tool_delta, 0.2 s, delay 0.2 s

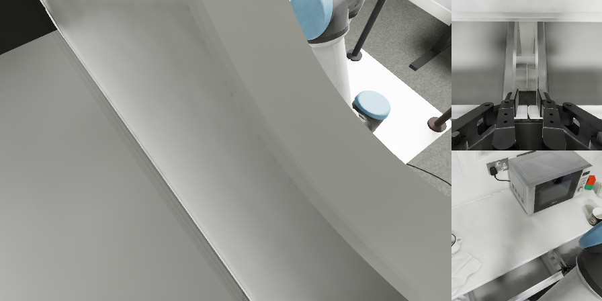R 57 1089 677, -41 86 -30, -60 0 80, 26. Camera 1037, 0 89 46, 100 0 0

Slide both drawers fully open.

R471501483500490500501
